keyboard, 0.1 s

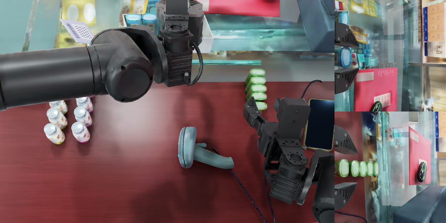R 258 753 322, 4 58 81, 100 0 -5, 55. L 40 604 494, 1 58 81, 100 0 -1, 39. Camera 868, 2 93 37, 100 -2 0

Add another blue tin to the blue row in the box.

L> d2 w2 x11
